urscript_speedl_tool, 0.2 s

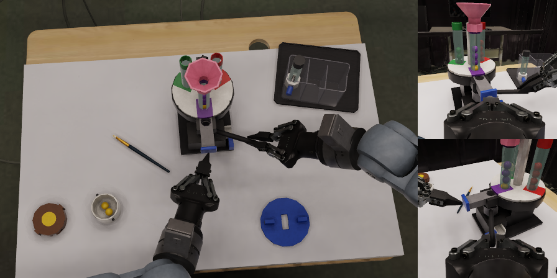R 85 1058 353, -73 62 27, 35 0 94, 10. L -2 1037 313, 23 37 90, 97 0 -25, 0. Camera 1147, 0 95 32, 100 0 0

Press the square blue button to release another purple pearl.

speedl(in_tool([0.000, 0.000, 0.000, 0.00, 0.00, 0.00]), a=5) # right
rq_move(255) # right
speedl(in_tool([-0.009, 0.009, -0.020, 0.00, 0.00, 0.00]), a=5) # left
rq_move(255) # left
